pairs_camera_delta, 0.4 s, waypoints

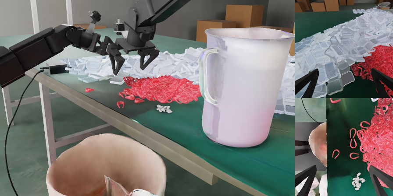R -54 -90 912, -24 78 58, 77 -21 60, 99. L -146 -188 1120, 71 16 68, 63 28 -72, 99. Camera 337, 1 -94 -33

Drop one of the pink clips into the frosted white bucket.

R: position x=+0 y=+0 z=+0 | L: position x=-28 y=+3 z=+17 rotation rx=+0.6 ry=+11.4 rz=+11.2 grip=-76
